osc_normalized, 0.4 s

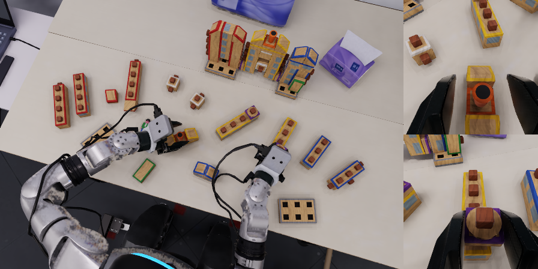R 405 -124 60, 91 -12 -40, -13 -99 0, 31. L 331 129 68, 63 -60 -50, -69 -72 0, 48. Camera 137 -22 857, 26 12 -96, 43 -90 0

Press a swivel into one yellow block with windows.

[0.002, -0.003, -0.002, -0.001, -0.005, 0.004, 1.00, 0.000, 0.000, 0.000, 0.000, 0.000, 0.000, -0.20]
